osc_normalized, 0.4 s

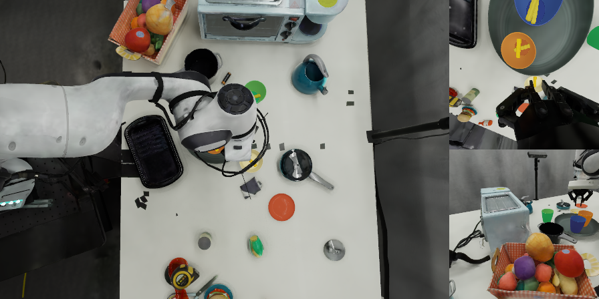R 729 -137 111, 2 -22 -98, 90 43 -7, 27. Camera 657 -183 938, 3 7 -100, 95 -32 0

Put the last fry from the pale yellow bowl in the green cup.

[0.079, -0.135, -0.070, -0.100, -0.087, 0.049, 0.38]
